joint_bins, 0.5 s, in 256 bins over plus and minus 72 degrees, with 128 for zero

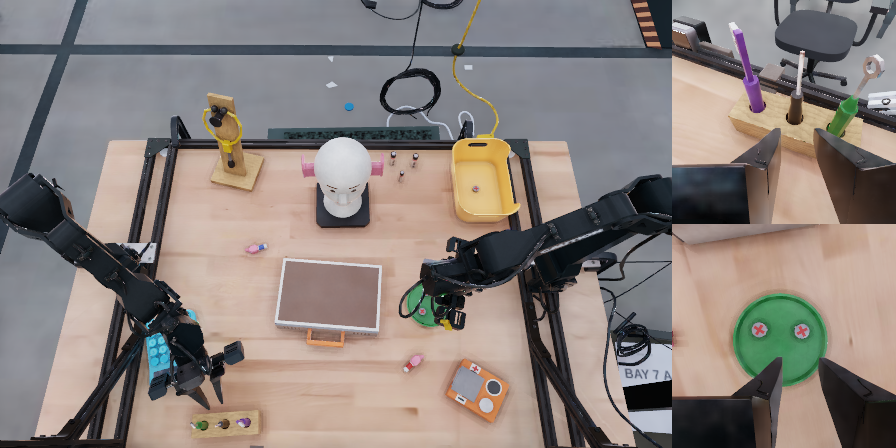R joints 14 76 42 -46 7 26, -37 -226 74, 7 21 -98, 97 -23 2, 26. L joints -39 83 24 19 20 16, -261 234 78, -73 -34 -60, -42 91 -1, 23. Camera -308 -17 1031, 40 2 -91, 1 -100 -1

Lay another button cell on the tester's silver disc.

136 136 128 137 130 138 85 128 128 128 128 128 128 74
